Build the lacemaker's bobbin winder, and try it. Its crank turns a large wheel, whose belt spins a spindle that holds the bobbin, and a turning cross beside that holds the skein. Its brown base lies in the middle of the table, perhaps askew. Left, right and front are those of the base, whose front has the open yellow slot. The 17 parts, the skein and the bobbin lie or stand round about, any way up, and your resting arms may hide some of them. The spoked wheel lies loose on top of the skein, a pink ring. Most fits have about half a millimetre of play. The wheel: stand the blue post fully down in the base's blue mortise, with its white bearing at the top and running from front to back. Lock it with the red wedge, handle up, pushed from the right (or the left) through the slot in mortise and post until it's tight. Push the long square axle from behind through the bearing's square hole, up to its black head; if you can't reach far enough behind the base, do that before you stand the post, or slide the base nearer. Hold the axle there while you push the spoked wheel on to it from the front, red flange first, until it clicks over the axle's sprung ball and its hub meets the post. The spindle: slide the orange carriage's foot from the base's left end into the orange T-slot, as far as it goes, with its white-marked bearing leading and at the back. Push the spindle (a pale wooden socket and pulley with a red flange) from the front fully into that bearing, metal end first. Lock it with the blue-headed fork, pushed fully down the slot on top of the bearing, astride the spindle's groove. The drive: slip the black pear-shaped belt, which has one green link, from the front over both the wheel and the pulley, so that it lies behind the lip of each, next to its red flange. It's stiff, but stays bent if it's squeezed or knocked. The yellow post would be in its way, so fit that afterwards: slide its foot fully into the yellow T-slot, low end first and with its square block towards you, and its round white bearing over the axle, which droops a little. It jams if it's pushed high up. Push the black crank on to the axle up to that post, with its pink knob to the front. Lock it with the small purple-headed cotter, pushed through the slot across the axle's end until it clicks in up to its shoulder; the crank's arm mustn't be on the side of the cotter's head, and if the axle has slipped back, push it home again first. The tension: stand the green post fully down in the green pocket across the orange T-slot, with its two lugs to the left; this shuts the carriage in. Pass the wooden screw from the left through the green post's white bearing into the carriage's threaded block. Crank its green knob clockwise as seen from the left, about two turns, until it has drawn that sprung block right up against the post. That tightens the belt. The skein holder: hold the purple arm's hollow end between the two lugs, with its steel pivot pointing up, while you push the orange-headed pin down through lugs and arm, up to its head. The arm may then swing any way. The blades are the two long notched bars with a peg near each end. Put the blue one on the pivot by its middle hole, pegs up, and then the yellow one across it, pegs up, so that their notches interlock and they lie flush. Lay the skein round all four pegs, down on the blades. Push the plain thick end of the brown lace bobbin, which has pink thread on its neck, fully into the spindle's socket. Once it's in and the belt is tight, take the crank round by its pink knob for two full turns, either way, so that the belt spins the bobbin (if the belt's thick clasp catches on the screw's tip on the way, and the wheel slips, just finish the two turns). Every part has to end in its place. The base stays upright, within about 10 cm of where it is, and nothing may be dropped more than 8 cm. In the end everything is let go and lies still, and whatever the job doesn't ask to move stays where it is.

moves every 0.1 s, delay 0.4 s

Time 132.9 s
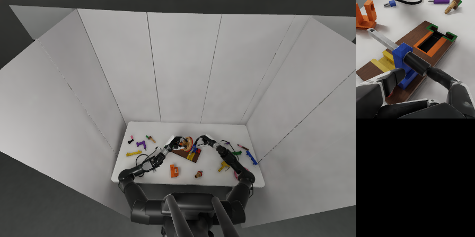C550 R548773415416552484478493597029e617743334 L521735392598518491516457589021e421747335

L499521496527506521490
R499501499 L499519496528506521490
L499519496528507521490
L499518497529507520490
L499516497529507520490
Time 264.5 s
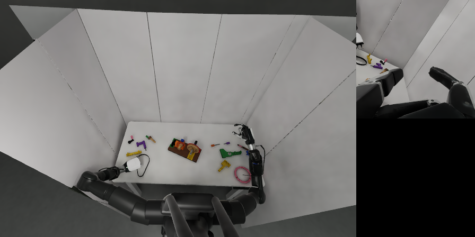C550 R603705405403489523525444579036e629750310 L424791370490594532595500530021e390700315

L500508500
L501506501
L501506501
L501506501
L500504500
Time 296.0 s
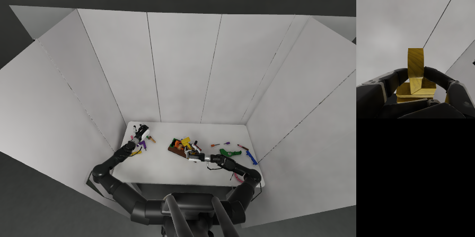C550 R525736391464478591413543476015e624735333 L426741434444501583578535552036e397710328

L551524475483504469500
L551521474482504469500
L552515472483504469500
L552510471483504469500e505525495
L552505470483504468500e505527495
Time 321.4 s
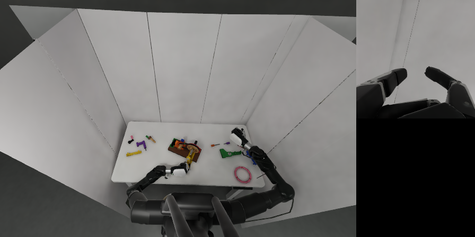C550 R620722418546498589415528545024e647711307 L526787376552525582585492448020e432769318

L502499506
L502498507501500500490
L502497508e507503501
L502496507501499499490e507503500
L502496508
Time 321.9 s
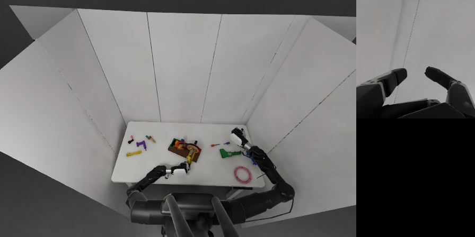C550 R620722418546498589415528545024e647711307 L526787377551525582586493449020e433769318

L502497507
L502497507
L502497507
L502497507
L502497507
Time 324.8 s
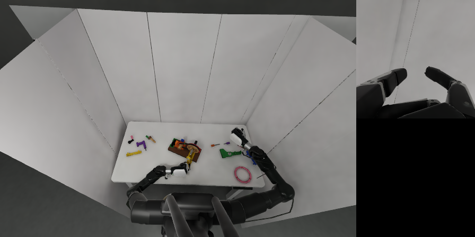C550 R620722418546498589415528545024e647711307 L526787376551525582586493449020e433770316

L496498494499499499490
L490492481495498495490
L485487470492497492490
L478477459486494486490
L474471454480492482490
L474469451479492481490
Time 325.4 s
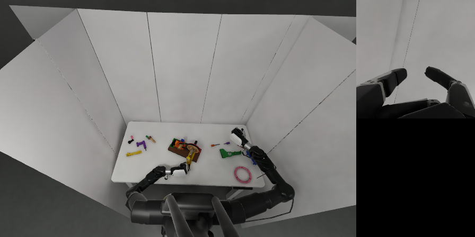C550 R620722418546498589415528545024e647711307 L525786374551525582586492450020e431770314

L475471452480492482490
L481479464486494487490
L487487475491496492490
L493495488495497496490
L496497496
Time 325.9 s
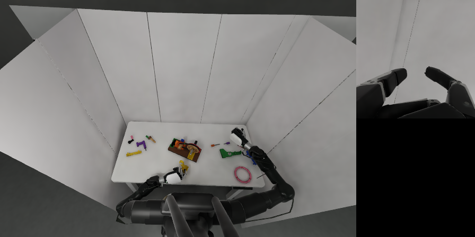C550 R620722418546498589415528545024e647711307 L515772357550536579584456467020e420771294

hold
L499499501
L499499501
L499498501
hold
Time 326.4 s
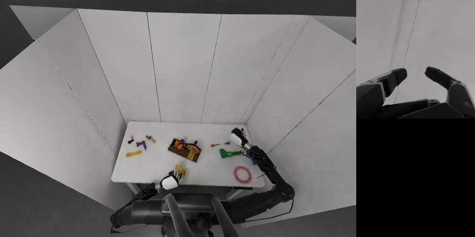C550 R621722418546498589415528545024e647711307 L510767348550541577580445477020e417770282

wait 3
L503504504502501503490
L506508508504502505490
L513517519510504511490
L518523528515506516490
L522526537518507519490
L524527543520508521490
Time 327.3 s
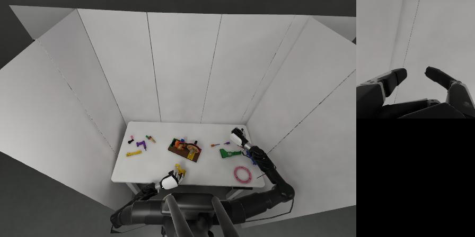C550 R621722418546498589415528545025e647711307 L510767349549540578581446477020e417770284

L524524543518507519490
L524520541516506517490
L520512532511505511490
L517504525507504505490
L511499516504502502490
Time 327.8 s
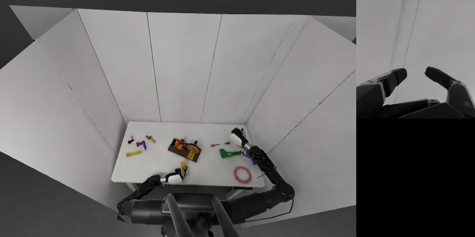C550 R621722418546498589415528545025e647711307 L518782363545532584589482459020e423771300

L508498510
L504499504
L503499501
L503500500e499497505
L502500500
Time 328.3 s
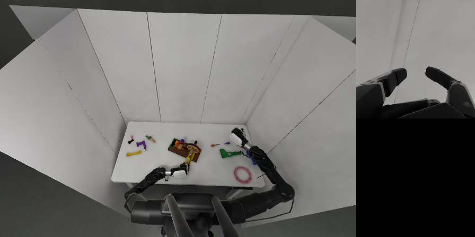C550 R621722418546498589415528545025e647711307 L524787375545526586589500454020e430770314

hold
hold
hold
hold
hold
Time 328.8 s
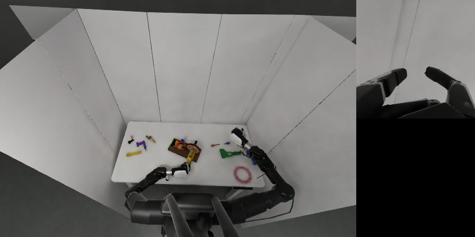C550 R621722418546498589415528545025e647711307 L526787375546525585588500452020e430770315

hold
hold
hold
L500500501
L500501502
L500501503500499500490
L500500503
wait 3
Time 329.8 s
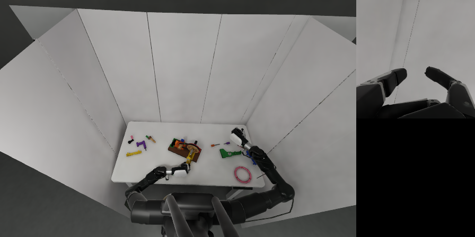C550 R621722418546498589415528545025e647711307 L525787376546525585588501453020e430769316

hold
L501500500
L502501500
L503500502
L503499503
L503499504
L503499504
L503498504
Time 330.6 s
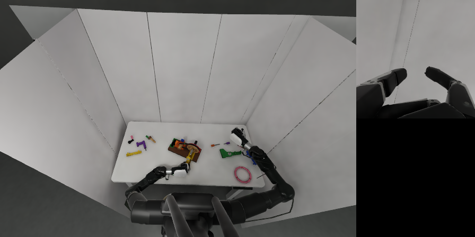C550 R621722418546498589415528545025e647711307 L525787377545526586588501453020e431769316

L502497505501500499490
L502497506
L501498505e500497506
L501498503
L500498502
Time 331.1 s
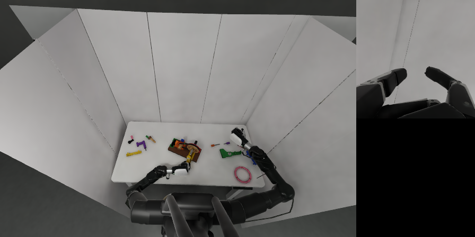C550 R621722418546498589415528545025e647711307 L526787378545525586588501453020e432769318

hold
hold
hold
L501500502501500500490
L502501502501500501490
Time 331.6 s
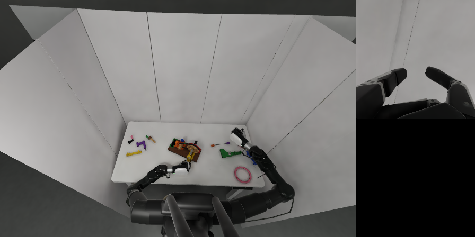C550 R621722418546498589415528545025e647711307 L527787380545525586588501453020e432768319

L503500504
L502499507
L503498509
L502498507
L502498506
L502498505
L501498504
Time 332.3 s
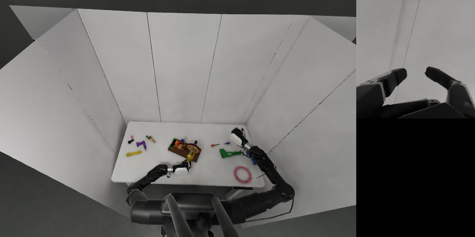C550 R621722418546498589415528545025e647711307 L527787381545525586588502453020e433768321

L500498503
L500498502
L500498502
L500498502
L500498502
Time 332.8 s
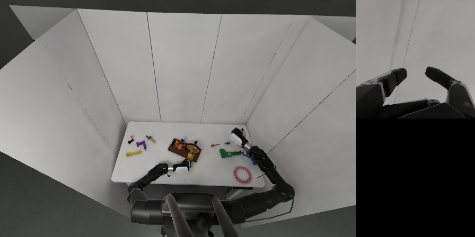C550 R621722418546498589415528545025e647711307 L528787383545525586588502453020e434768322

L500498502
L500499502
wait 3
L500499503
L501500505
L503499507
L503498508
L503498508
L503498508
L503498508
L503498507
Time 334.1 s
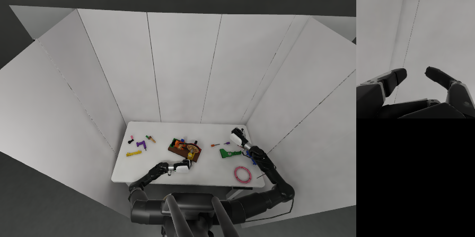C550 R621722418546498589415528545025e647711307 L529787384545525586588502453020e436767323

L502498505
L501498503
hold
hold
hold
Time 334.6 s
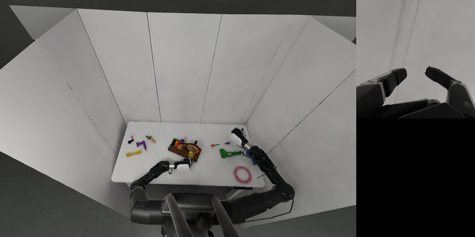C550 R621722418546498589415528545025e647711307 L530787387545525586588502453020e438767326

L500499502
L501499504
L503499508
L504499511
L504498510
L504498509
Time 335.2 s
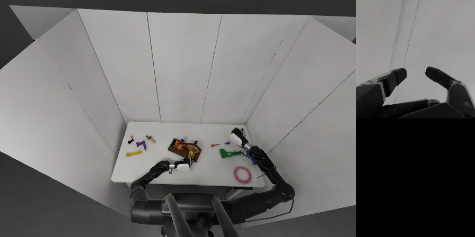C550 R621722418546498589415528545025e647711307 L531787388545525586588502453020e439767326

L503499508
L503498508501499499490
L502498506
L502499506
L501499506
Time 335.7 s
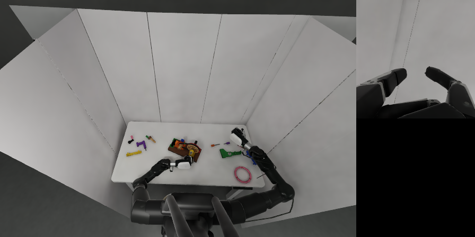C550 R621722418546498589415528545025e647711307 L532787392545525586588502453020e441766329

L501498504
L501498502
L500498502
L499499502
L499499502
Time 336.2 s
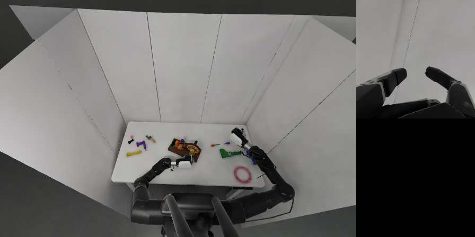C550 R621722418546498589415528545025e647711307 L533787394545524586588502453020e443766330

L500499501
L500498501
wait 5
L500500501500500500519
L500500500500500500519
L500500500500500500513
L502508493499502501505
L502511491498502502500
L501510493498502502500
L501507494
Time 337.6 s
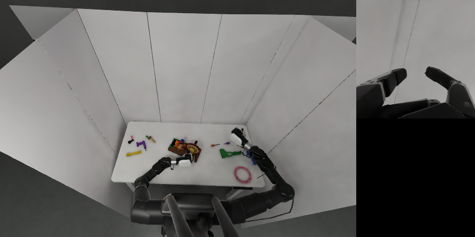C550 R621722418546498589415528545025e647711307 L533784396544522587589501455028e444765331

L501505496
L501503497
L501502498
hold
hold
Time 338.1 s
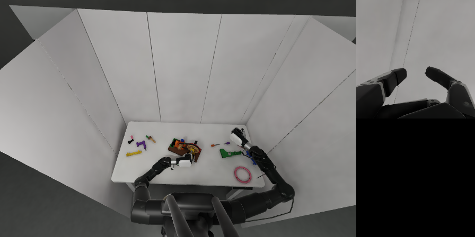C550 R621722418546498589415528545025e647711307 L534785396544522587589501454028e444765331

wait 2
L498498497
L497497494
L493491487500499500500
L489486483
L481480478498494497500
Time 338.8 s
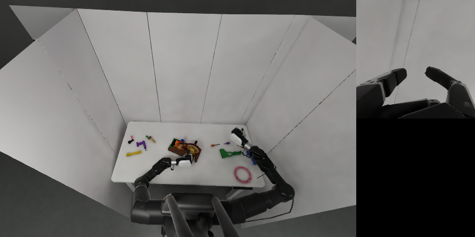C550 R621722418546498589415528545025e647711307 L534786395545523586589501454028e443765330

L474477477495489495500
L465475477492481490509
L459473479490474487509
L457476480488471485506
L458478480487470484500
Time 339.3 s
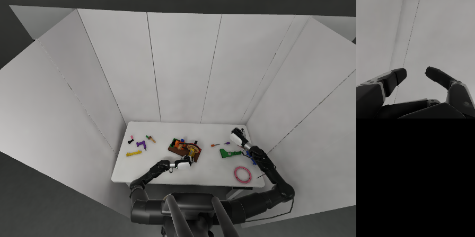C550 R621722418546498589415528545025e647711307 L530779388541525588591498458029e436767324

L457480484488469482500
L457481486489469481500e516517456
L456484490489469480500e523516464
L454484493490469480500
L450486498491469479500
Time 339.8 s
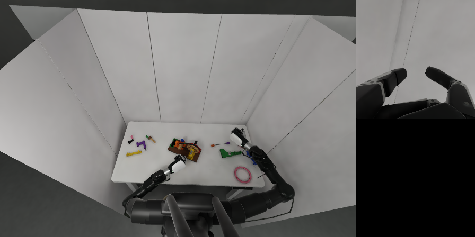C550 R621722418546498589415528545025e647711307 L509766382504537593597475506034e429774302

L448487501491469478500
L444490507492470478500
L443490511494471478500
L440495516494472479500
L440496521495474479500
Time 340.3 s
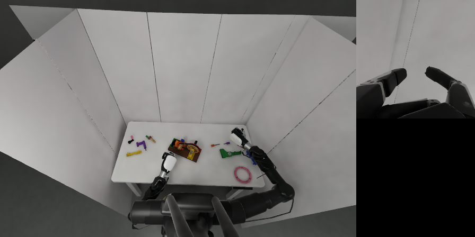C550 R621722418546498589415528545025e647711307 L485760381471557576567455559034e440781288

L439498524495476481500
L439500526495477482500
L439502529496479482500e511490545
L440504531496480482500e512486548
L443508532495481482500
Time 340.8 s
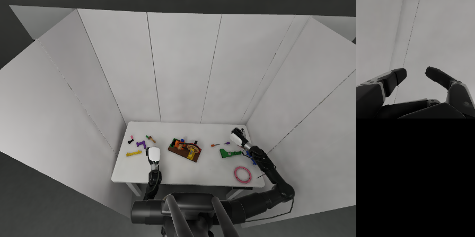C550 R621722418546498589415528545025e647711307 L455760388464579549515453587034e452783295

L445509533495482482500
L446510535495483483500
L445510536495484484500e498468553
L450512537495486485500e500464552
L458513538496487485500
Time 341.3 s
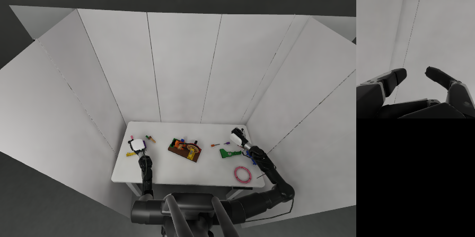C550 R621722418546498589415528545025e647711307 L426766402476593528471466590034e454777315

L468515536496489487500
L472514533497490489500
L478515528497492491500e492458535
L483516525497493492500e492456532
L494518520499496493500
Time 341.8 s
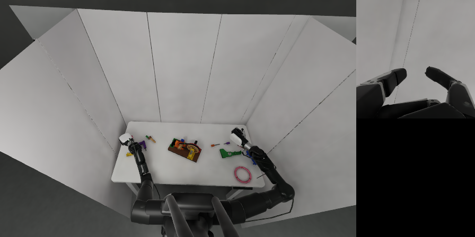C550 R621722418546498589415528545025e647711307 L403776418496599513444487582034e452763336

L498518514499498495500
L498514506499498497500
L499510502
L499503502
hold
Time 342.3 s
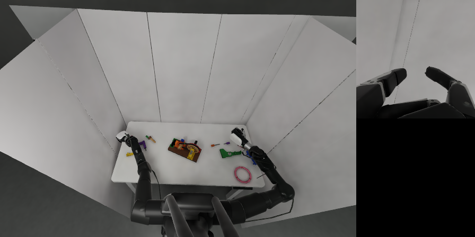C550 R621722418546498589415528545025e647711307 L395787429505600508434498575034e448747349

L499497501e504498502
L499497501e504499502
L502497502
L502498502
hold
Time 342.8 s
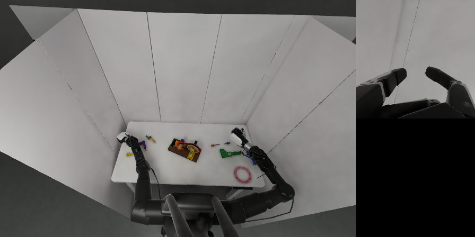C550 R621722418546498589415528545025e647711307 L394791429507600506433500574034e446744350

hold
L501503500
L501506499
L500508500
L501510500
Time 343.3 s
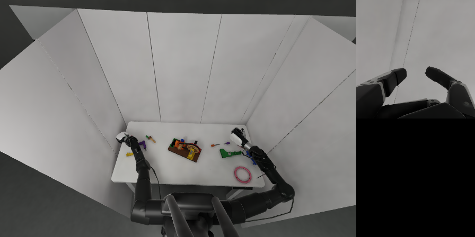C550 R621722418546498589415528545025e647711307 L394791430508599507432500574034e446744351

L500510499500501500500
L499507499
L498507498e502498502
L499507497e503497503
L502505499
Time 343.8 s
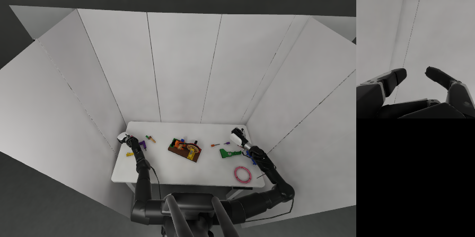C550 R621722418546498589415528545025e647711307 L395793430507599507433499575034e447744351

L503501503
L501500501
hold
hold
hold
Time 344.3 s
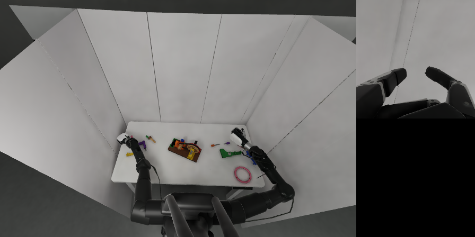C550 R621722418546498589415528545025e647711307 L394795430508599508433499574034e447743351

hold
L500502499499500500495
L500503499499500500495
L499503499500499500490
L499503499500499500492
L499502499500500500474
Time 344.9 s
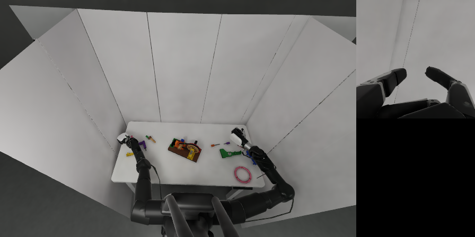C550 R621722418546498589415528545026e647711307 L394795430507599508433499574034e447743351

L500501500500500500476
L499501499500500500481
L499500500500500500481
L500500500500500500481
hold
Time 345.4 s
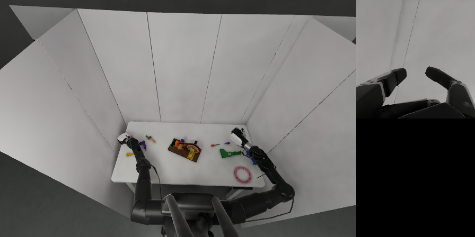C550 R621722418546498589415528545026e647711307 L394796430507599507433499575023e447743351

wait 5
R493502499498500502507
R487505499495500504507
R471513498489500509505
R458517497485500513500
R445519496482499515500
R440520496480499516500
R437520497480498516500
R437520498480498517500e481499534
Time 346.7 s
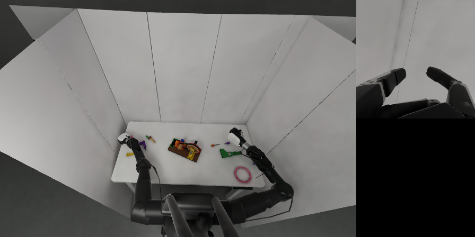C550 R616726418548513587414524544028e646712309 L394796430507599507433499575023e447743351

R439521499480499517500e479496535
R443520500480500515500
R441521500480500516500
R441523500480500516500
R441525498479500517500e470508531
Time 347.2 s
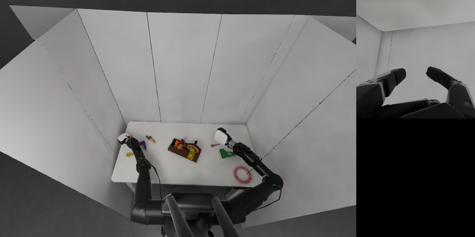C550 R588740416537558573408509539028e639716322 L394796430507599507433499575023e447743351

R442525498479501517500e469506529
R451526501483501513500
R457528501485500511500
R471529501490500508500
R482528502495500504500
